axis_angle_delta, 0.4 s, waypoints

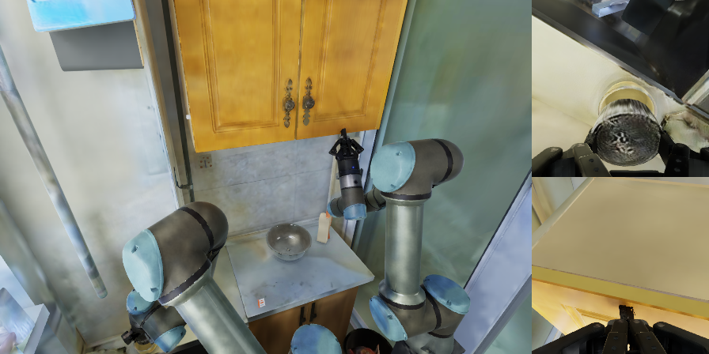R 496 -161 732, 66 -18 73, 26 97 0, 0. L 407 665 96, 32 19 -93, -51 86 0, 65. Camera -269 436 1055, 82 -31 -49, -35 -94 0

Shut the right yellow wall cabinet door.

right position: 0.0 0.0 0.0; rotation: -0.11 -0.55 0.83 0.1; gripper: 0.0
left position: 0.1 0.2 -1.0; rotation: -0.57 0.66 0.49 0.1; gripper: 2.4
